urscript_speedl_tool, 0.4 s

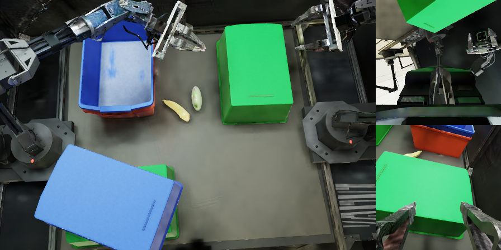R 306 838 548, -80 60 1, -14 -19 97, 64. L 25 761 461, 88 40 -27, 40 -32 86, 0. Camera 1061, -1 95 31, 100 1 0

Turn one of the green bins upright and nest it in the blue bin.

speedl(in_tool([-0.071, -0.027, 0.015, 0.02, -0.04, 0.06]), a=5) # right
rq_move(8) # right
speedl(in_tool([0.086, -0.004, 0.084, -0.04, 0.14, -0.17]), a=5) # left
rq_move(255) # left
